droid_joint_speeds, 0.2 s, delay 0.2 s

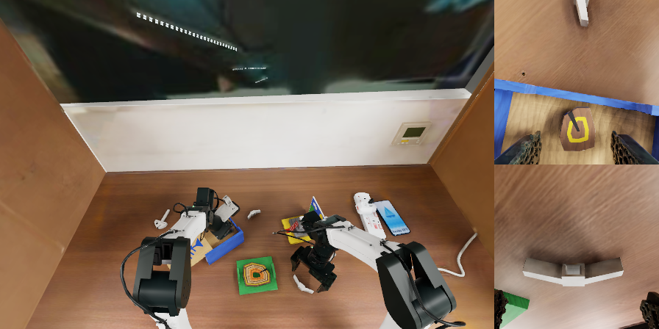R joints 21 101 61 -58 -18 64, 222 -104 51, -25 23 -94, -69 -72 0, 87. L joints -4 107 67 -28 20 40, 407 172 65, 34 -36 -87, -73 -68 0, 43. Camera -49 68 882, 69 2 -72, 0 -100 -3

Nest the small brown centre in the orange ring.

[0.00, 0.00, 0.00, 0.00, 0.00, 0.00, 0.00, 0.00, 0.00, 0.00, 0.00, 0.01, 0.00, 0.89]
